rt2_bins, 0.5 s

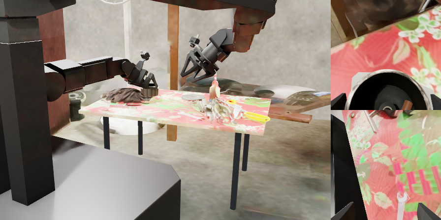R 477 -150 128, -24 65 -72, 88 -16 -44, 59. L 620 95 42, 78 -28 -57, -34 -94 0, 75. Camera -607 -667 361, 84 47 -28, 49 -87 1

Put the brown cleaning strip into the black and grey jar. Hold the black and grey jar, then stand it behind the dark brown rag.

0 128 128 128 128 128 128 102 127 129 127 128 129 128 0
